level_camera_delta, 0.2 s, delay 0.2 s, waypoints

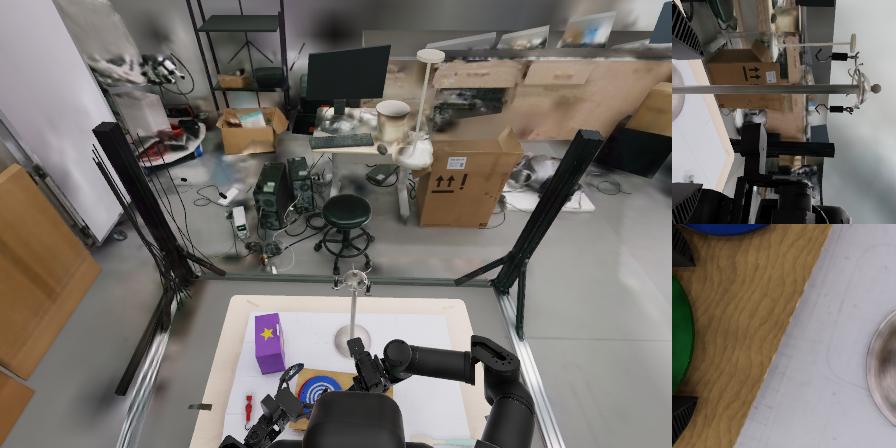R 90 1197 394, 0 100 1, 95 -1 32, 94. L -58 1041 413, 66 0 75, 75 0 -66, 94. Camera 1256, 0 71 71, 100 1 0

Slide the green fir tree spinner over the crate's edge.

R511502467499500500500 L500500500500500500500
